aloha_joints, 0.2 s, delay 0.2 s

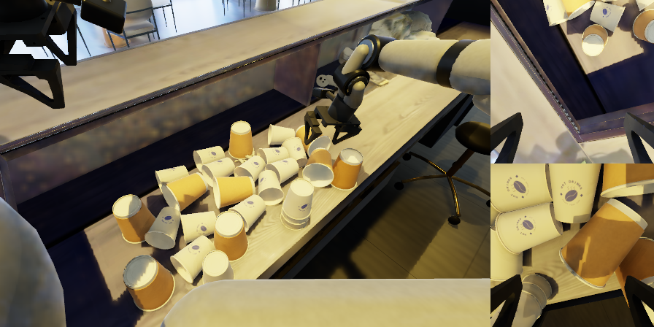R joints -72 22 -68 -50 95 67 0, 566 -148 147, 6 23 -97, 25 -95 -21, 88. L joints -78 101 -46 -137 9 40 -86, 384 315 416, 19 10 -98, -96 -19 -21, 89. Torso joints 640. Base. Camera 62 60 574, 70 0 -71, 0 -100 0
[-1.360, 1.760, -0.809, -2.391, 0.157, 0.702, -1.500, 0.99, -1.257, 0.384, -1.184, -0.875, 1.650, 1.177, -0.008, 0.97, 0.640, 0.000, 0.000, 0.000]

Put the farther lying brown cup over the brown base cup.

[-1.360, 1.760, -0.809, -2.391, 0.157, 0.702, -1.500, 0.99, -1.257, 0.384, -1.184, -0.875, 1.650, 1.177, -0.008, 0.98, 0.640, 0.014, -0.014, 0.015]
